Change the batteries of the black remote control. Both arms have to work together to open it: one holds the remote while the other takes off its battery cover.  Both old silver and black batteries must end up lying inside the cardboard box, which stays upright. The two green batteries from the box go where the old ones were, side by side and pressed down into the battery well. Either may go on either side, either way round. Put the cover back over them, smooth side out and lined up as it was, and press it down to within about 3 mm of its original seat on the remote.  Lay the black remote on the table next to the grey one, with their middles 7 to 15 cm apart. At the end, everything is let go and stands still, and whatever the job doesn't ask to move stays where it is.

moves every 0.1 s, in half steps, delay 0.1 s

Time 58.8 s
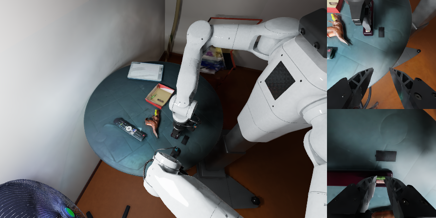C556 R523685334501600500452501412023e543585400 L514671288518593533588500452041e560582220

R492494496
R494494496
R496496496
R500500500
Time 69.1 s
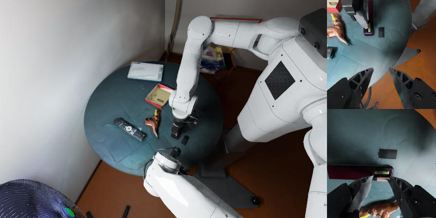C556 R522680336500600500454500411044e544582404 L514671288518593533588500452041e560582220

hold
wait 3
R491490518500502500490
R482482537500504500490
R465470564500508500490
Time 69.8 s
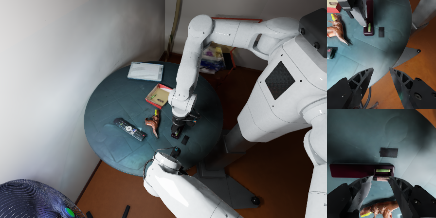C556 R520678339500600500453500412044e545580407 L514671288518593533588500452041e560582220

R458464582500510500490
R449466595500514502490
R449472599500514502490
R447480603502514502490e536498550
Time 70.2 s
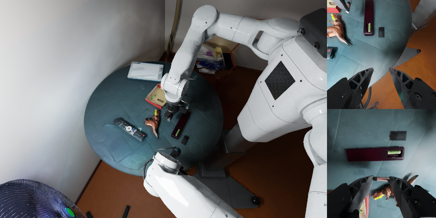C556 R511672357500600499447500415044e551577417 L514671288518593533588500452041e560582220

R447486603502514500490e534504544
R451500600498514500490
R451508602500514500490
R451518604500514500490
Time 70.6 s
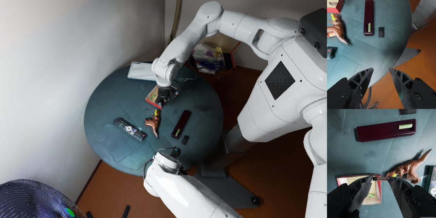C556 R501670378500600500440500420044e556576424 L514671288518593533588500452041e560582220

R451524602500514500490
R460530592502512500490
R466532578502510500490
R480526551502508500490e502524498
